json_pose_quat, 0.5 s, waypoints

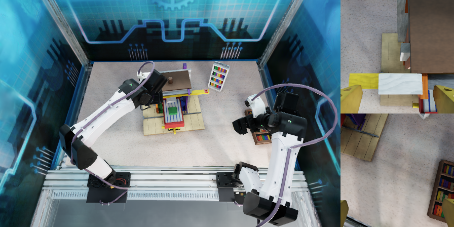R 199 -304 253, 53 24 -81, 42 -91 0, 92. L 320 107 246, 57 7 -82, 11 -99 0, 71. Camera -152 -7 942, 48 2 -88, 0 -100 -2
{"right": {"position": [0.199, -0.304, 0.253], "rotation": [0.064, -0.930, -0.204, -0.298], "gripper": 0.092}, "left": {"position": [0.320, 0.107, 0.246], "rotation": [0.018, -0.952, -0.054, -0.302], "gripper": 0.071}}

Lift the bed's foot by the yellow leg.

{"right": {"gripper": 0.093}, "left": {"position": [0.301, 0.108, 0.267], "rotation": [0.024, -0.952, -0.061, -0.299], "gripper": 0.072}}
